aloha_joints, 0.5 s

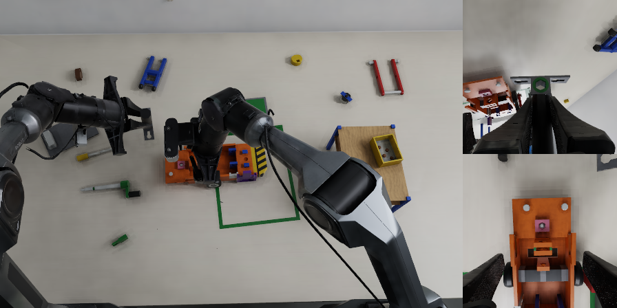R joints 41 134 -108 14 60 -58, 346 66 53, -1 27 -96, 100 7 0, 96. L joints 4 117 -71 -54 49 -54, 422 191 100, 28 -59 -76, 96 14 24, 22. Camera 3 3 850, 41 -1 -91, -2 -100 0
[0.067, 2.044, -1.242, -0.946, 0.863, -0.948, 0.22, 0.723, 2.347, -1.887, 0.240, 1.056, -1.020, 0.96]

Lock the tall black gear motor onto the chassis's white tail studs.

[0.019, 2.035, -1.155, -0.978, 0.982, -0.985, 0.00, 0.723, 2.347, -1.887, 0.240, 1.056, -1.020, 0.97]
